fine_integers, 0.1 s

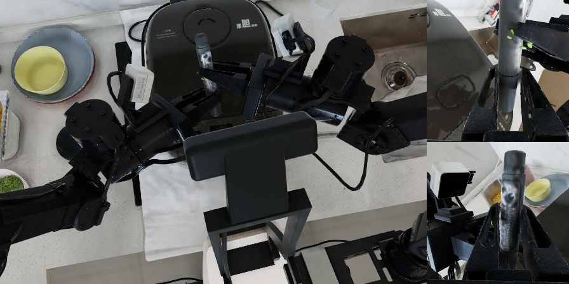R 328 -9 333, 53 85 -3, 68 -44 -58, 19. L 303 0 301, 41 -91 -9, -69 -37 62, 18. Camera 109 42 789, 24 -6 -97, -23 -97 0
32844,-877,33265,-16953,-3397,-11479,1915,30325,6,30144,17140,-4209,9883,1840

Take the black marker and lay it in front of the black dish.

32844,-877,33265,-16953,-3397,-11479,680,30321,5,30145,17127,-4203,9889,830
